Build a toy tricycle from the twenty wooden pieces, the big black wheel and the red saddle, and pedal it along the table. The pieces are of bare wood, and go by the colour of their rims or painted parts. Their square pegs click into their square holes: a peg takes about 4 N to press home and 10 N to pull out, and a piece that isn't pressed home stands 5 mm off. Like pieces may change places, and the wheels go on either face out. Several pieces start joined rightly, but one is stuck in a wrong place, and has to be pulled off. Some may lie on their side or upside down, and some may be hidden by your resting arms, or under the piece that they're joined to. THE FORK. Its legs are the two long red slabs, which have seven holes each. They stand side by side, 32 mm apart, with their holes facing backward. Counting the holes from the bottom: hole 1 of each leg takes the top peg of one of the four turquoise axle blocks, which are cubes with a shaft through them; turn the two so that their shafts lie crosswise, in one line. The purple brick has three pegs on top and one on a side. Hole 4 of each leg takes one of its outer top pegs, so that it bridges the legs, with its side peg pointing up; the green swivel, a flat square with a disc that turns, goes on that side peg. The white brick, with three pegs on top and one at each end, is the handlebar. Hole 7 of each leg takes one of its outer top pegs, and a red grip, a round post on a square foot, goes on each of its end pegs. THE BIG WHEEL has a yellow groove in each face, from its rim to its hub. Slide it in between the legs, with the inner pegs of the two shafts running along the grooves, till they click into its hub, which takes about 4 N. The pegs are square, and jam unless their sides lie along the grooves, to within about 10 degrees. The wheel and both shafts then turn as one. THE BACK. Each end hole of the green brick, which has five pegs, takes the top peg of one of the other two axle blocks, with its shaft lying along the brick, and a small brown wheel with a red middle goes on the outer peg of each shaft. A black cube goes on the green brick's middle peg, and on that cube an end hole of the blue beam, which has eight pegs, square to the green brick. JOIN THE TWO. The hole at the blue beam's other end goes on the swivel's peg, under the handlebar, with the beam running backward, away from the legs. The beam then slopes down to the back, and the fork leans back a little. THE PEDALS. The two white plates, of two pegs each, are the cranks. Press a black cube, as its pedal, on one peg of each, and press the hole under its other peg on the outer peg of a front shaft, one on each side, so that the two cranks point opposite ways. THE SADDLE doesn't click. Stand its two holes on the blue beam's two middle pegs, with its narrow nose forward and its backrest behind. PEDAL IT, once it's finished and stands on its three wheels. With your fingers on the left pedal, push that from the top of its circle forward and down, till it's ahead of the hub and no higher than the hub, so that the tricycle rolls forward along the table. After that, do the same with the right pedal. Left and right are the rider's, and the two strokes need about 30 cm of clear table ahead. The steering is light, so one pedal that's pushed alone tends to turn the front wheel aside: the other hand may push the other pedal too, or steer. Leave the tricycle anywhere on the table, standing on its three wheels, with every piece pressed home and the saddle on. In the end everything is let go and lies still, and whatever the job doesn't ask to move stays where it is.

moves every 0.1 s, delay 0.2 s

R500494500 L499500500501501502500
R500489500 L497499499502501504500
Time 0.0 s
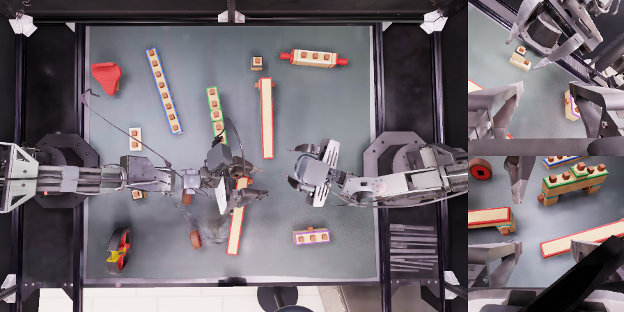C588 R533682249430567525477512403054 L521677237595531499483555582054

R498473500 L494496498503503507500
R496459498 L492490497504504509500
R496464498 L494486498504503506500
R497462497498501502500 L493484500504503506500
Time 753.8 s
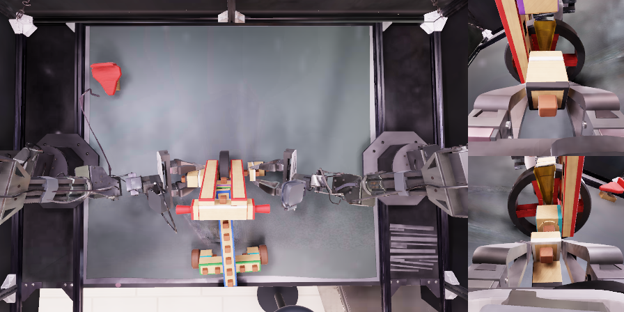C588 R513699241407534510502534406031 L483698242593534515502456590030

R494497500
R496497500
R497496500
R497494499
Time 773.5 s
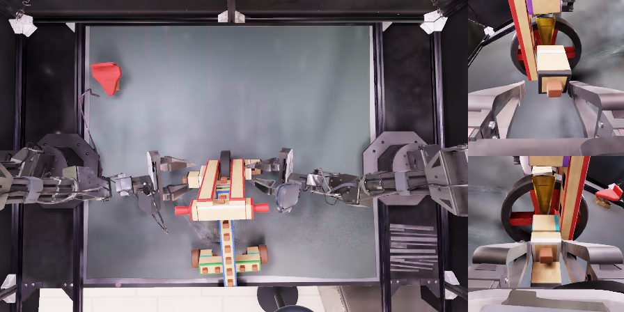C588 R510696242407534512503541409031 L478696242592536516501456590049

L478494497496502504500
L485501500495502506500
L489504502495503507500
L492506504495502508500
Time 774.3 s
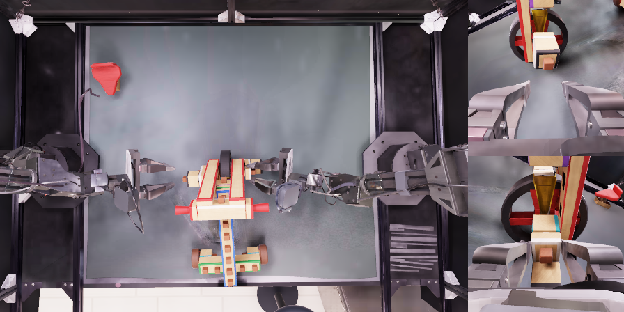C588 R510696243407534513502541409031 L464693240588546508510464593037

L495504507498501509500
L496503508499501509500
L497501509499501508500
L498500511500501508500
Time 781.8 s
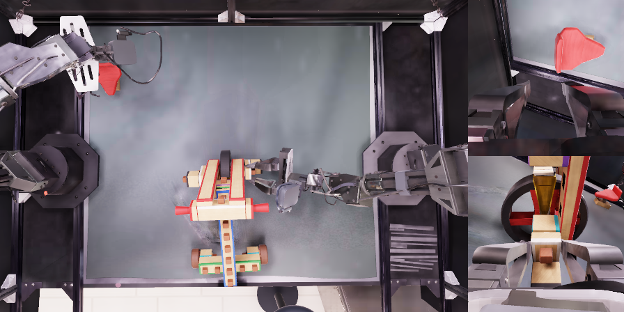C588 R510696243407534513502541409031 L413678313472591532493465594037

R501508500 L501499502
R501507501 L501499502
R501507500 L501498502
R501507500 L501499501
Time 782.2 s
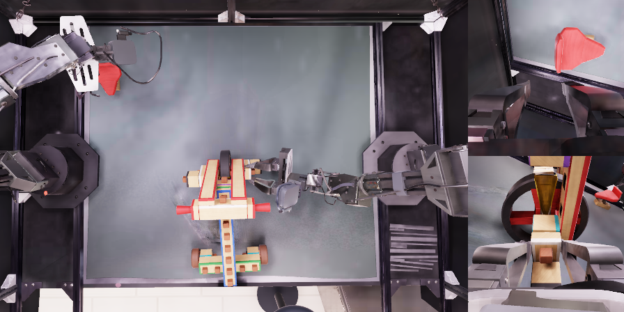C588 R510697242406533513502541409031 L413678313472591532493465594037

R501506500
R501507500
R501507500
R501506500
R501507500
R501507500
R501506500
R501507500
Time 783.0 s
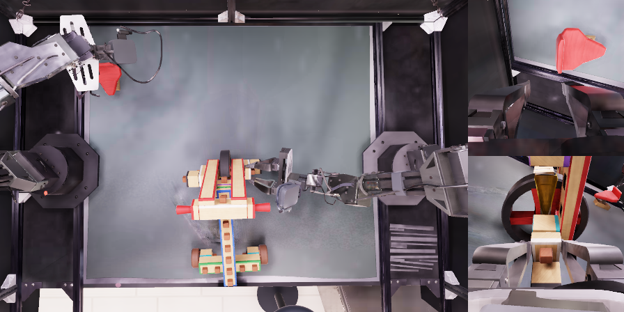C588 R510697242406532513502541409031 L413678313472591532493465593037

R501506500
R501506500
R501505500
R501506500
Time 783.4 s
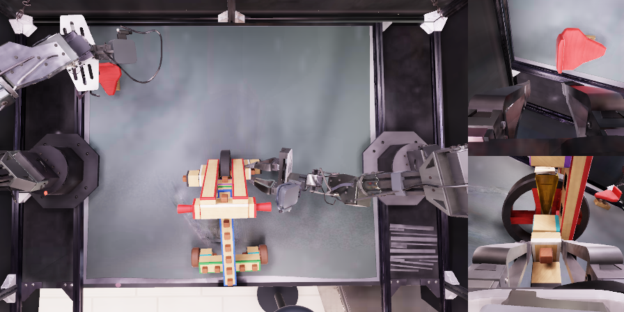C588 R510697243406532513502541409031 L413678313472591532493465593037

R501505500
R501505500
R501505500
R501505500
R501506500
R501506500
R501505500
R501505500
R501505500
R501505500
R501505500 L502503499
R501505500 L504507497
R501505500 L508513495500502500500
R501506500 L511516493500503500500
R501505500 L510518491499504501500
R501505500 L506514492499503501500
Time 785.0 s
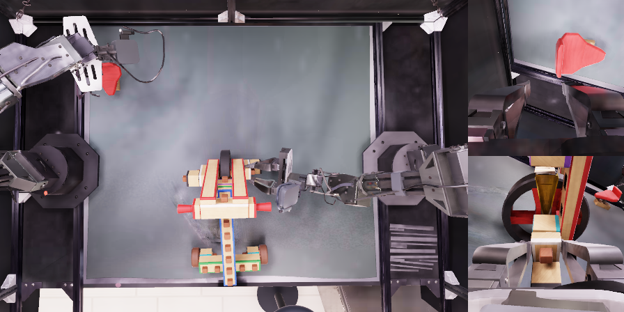C588 R510697243406532513502541409031 L415679313473591533492464593037

R501505500 L503514494
R501504500 L501513496
R501505500 L501513495499502502500
R501505500 L501512495
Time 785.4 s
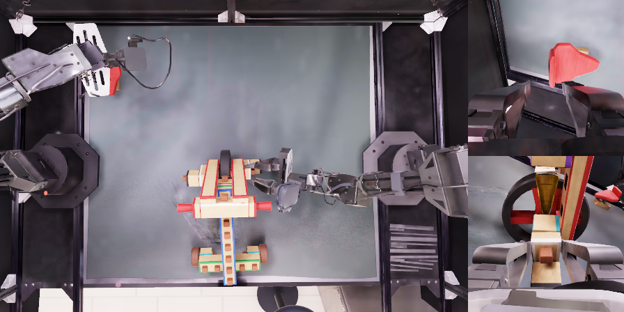C588 R510697243406532513502541409031 L417683312473591533494464593037

R501505500 L500511496
R501505500 L498511497
R501505500 L497510498
R501505500 L497508498
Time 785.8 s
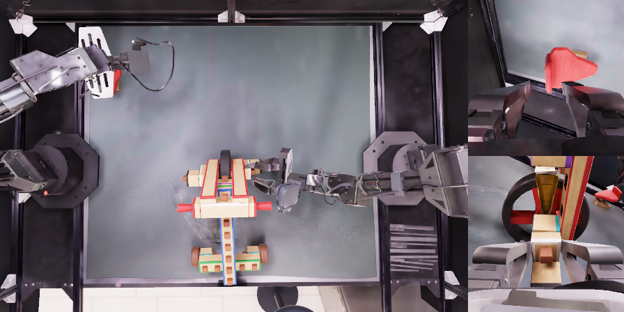C588 R510697243406532513502541409031 L418686312473590533495464593037

R501505500 L497506497
R501505500 L497505497
R501505500 L497504497
R501504500 L497504497
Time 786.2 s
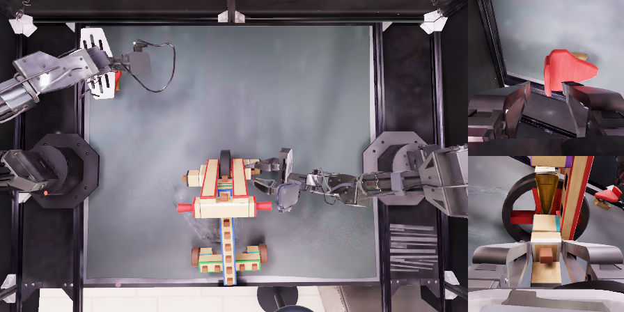C588 R510697243406532513502541409031 L419687312473590533496464593037

R501505500 L497504497
R501505500 L497504497
R501505500 L497504497
R501505500 L496504497
R501505500 L497503498
R501505500 L498501499
R501505500
R501505500
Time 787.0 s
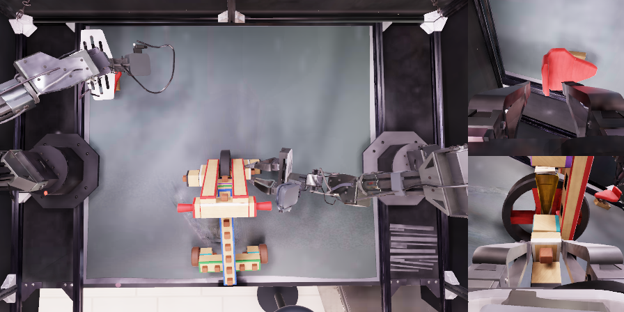C588 R510697243406532513502541409031 L418688311473590533496465594037

R501505500
R501505500
R501505500
R501505500
R501505500
R501505500 L500502501
R501504500 L500503502
R501504500 L498506502
R501505500 L497508502
R501505500 L496509503
R501505500 L497506503
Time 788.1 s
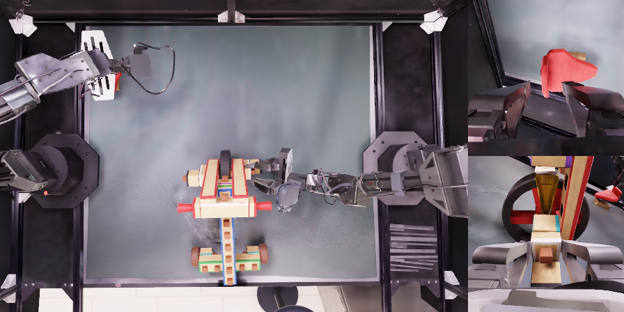C588 R510697243406532513502541409031 L418689311473590533497465594037

R501505500 L497507502
R501505500 L497508502
R501505500 L497509503
R501505500 L496508503
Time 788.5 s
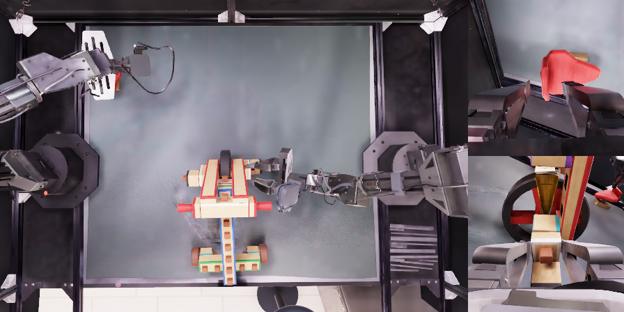C588 R510697243406532513502541409031 L417691312473590533497465594037

R501505500 L496508503
R501505500 L497508503
R501505500 L497509503
R501505500 L497507502
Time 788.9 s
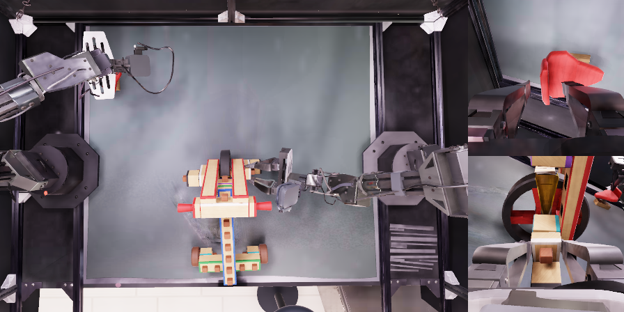C588 R510697243406532513502541409031 L416694313473590533498465594037

R501505500 L497506502
R501505500 L497506501
R501504500 L497505501
R501505500 L498503501
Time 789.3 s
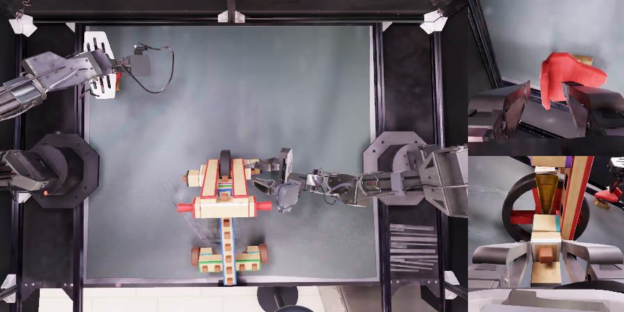C588 R510697243406532513502541409031 L416696314473590533498465594037

R501504500 L498502501
R501505500
R501505500
R501505500
R501505500
R501505500
R501505500 L500500500500500500464
R501505500 L500500500500500499464
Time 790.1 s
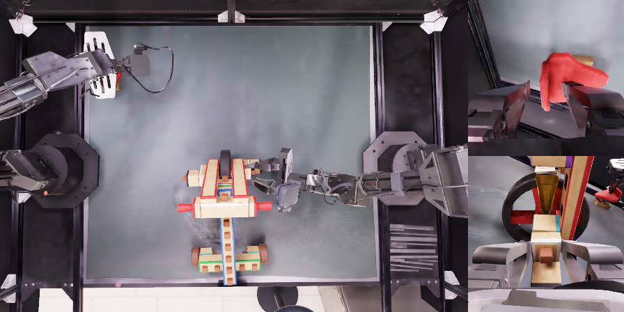C588 R510697243406532513502541409031 L416696314473590533497465594037

R501505500 L501499500500500500478
R501505500 L500501498500500500491
R501505500 L500501498500500500491
R501505500 L501501498499500500491
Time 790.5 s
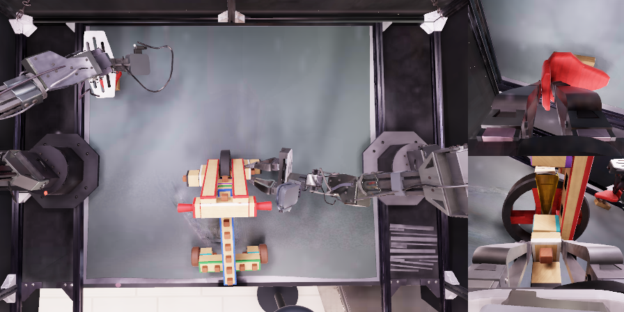C588 R510697243406532513502541409031 L415696315473590534497464593010

R501505500 L500501498
R501505500
R501505500
R501505500 L501501498
R501505500 L501494499
R501505500 L501487499
R501505500 L501470500
R501505500 L503454502
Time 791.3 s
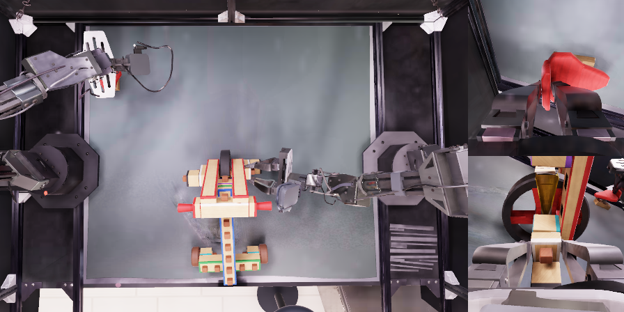C588 R510697243406532513502541409031 L415696314473590533497465593010

R501505500 L504442503502501498491
R501505500 L505438503502501498491
R501505500 L505436502502501498491
R501505500 L504436501502501498491
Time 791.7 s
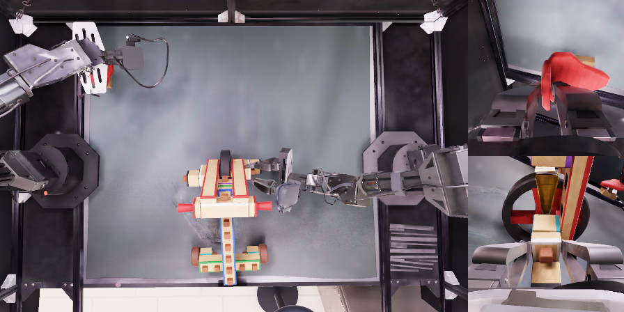C588 R510697243406532513502541409031 L414686314471591531496467594010

R501505500 L505436501502502498491
R501505500 L506436501502502498491
R501504500 L506436500502502498491
R501505500 L505435498502503498491
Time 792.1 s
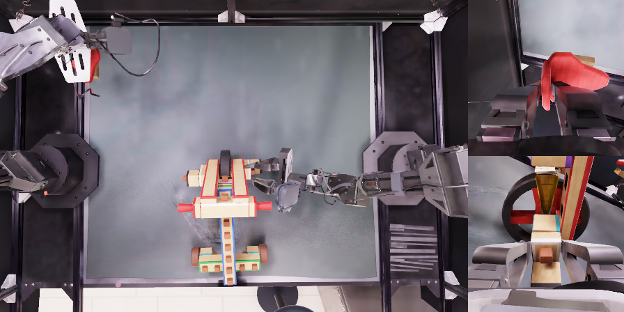C588 R510697243406532513502541409031 L414664314471591531496467594010

R501505500 L508438492501507498491
R501505500 L511440486500511499491
R501505500 L515454478500517499491
R501505500 L518467471499521500491
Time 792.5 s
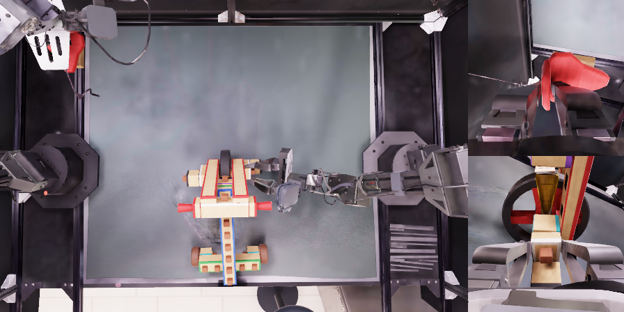C588 R510697243406532513502541409031 L415647314471591531498467594010

R501505500 L519480468499523500491
R501505501 L519487468498523500491
R501505501 L519492468498523500491
R501505500 L517496467497523501491
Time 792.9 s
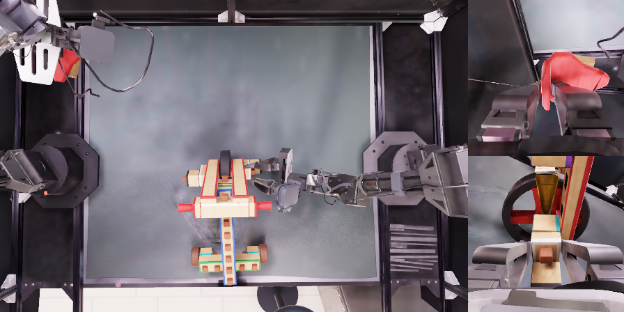C588 R510697243406532513502541409031 L421636304478591534521470593010

R501505500 L517497466497523502491
R501505500 L517497466498523502491
R501505500 L516498466498523502491
R501505500 L516498466498523502491
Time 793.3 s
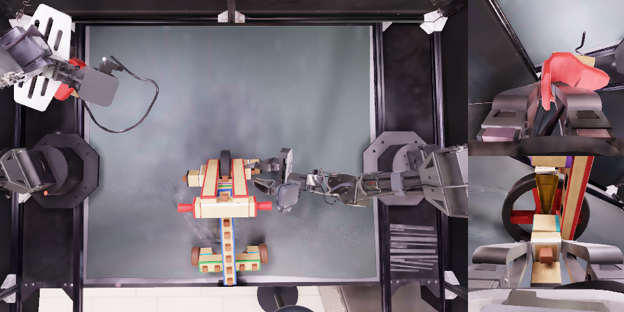C588 R510697243406532513502541409031 L427634294486592536545474585010

R501505500 L516498467498523502491
R501505500 L516499467498524502491
R501505500 L516498467498524502491
R501505500 L516499467498523502491
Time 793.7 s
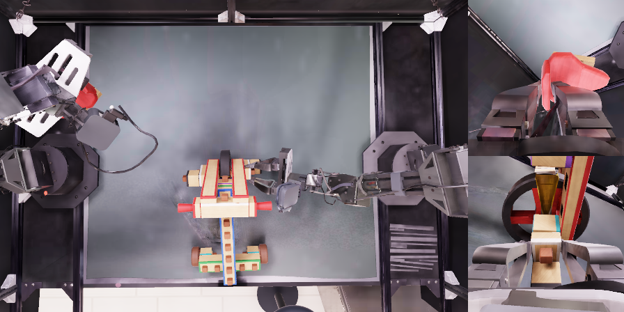C588 R510697243406532513502541409031 L433634283493593536566477571010

R501505500 L516499466498523503491
R502505500 L516498466498524503491
R501505500 L516498466499524502491
R501505500 L517497467499523502491
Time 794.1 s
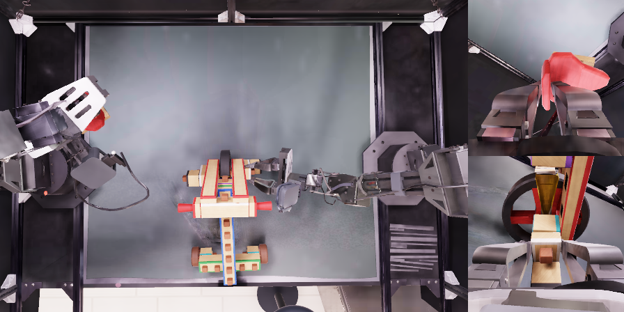C588 R510697243406532513502541409031 L438635272499594535583481552010

R501505500 L519497467499523502491
R501505500 L519496467499524502491
R501505500 L519496466499524501491
R501505500 L519495466498524501492
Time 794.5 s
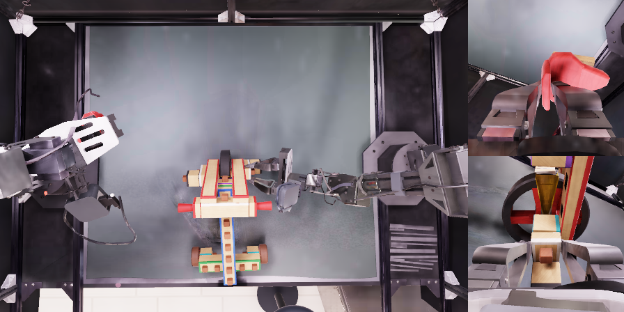C588 R510697243406532513502541409031 L443635262504594533595486529010

R501505500 L519495466499523501492
R501505500 L518496465499523501492
R501505500 L518496465499524501492
R501505500 L518496465499524500491
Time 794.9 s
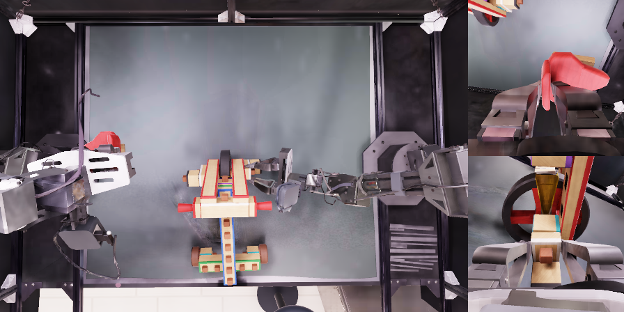C588 R510697243406532513502541409031 L449635251509595530599489503010

R501505500 L518495465499523500491
R501505500 L518495464499523500492
R501505500 L518495465499524501492
R501505500 L517495465499524501492
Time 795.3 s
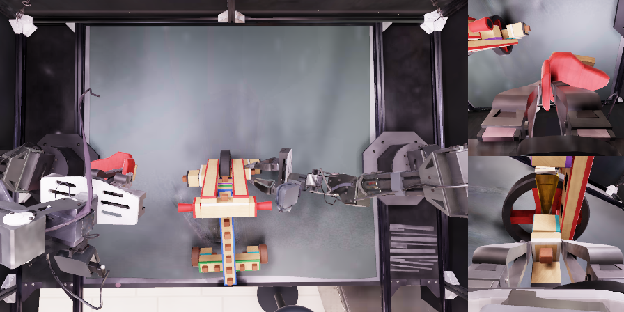C588 R510697243406532513502541409031 L455635240514595527597492477010

R501505500 L517495465500523500492
R501505500 L516495463500523500492
R501505500 L517495463499524500492
R501504500 L517494464499524500491
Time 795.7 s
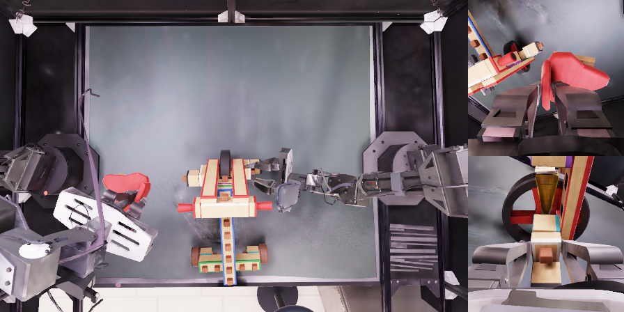C588 R510697243406532513502541409031 L461635230518596522588495452010

R501505500 L516494464499523500492
R502505500 L515494464500523500492
R501505500 L515495463500524500492
R501505500 L515494464499524499492
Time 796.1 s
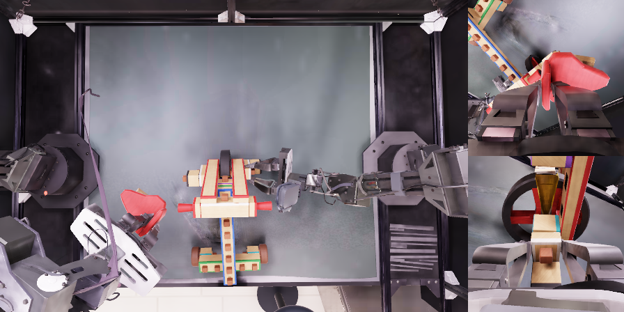C588 R510697243406532513502541409031 L466635220521596518574496433010

R501505500 L515494464499523499492
R501504500 L515493464499523499492
R501505500 L514493463500523499492
R501505500 L514492463499523499492
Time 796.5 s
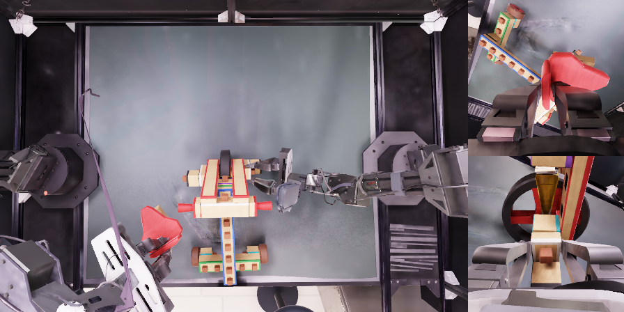C588 R510697243406532513502541409031 L473636208523597512551498414010

R501505500 L513492463499523499492
R502505500 L513493464500523499492
R501505500 L511502466500522499491
R501505500 L509508470499520499491
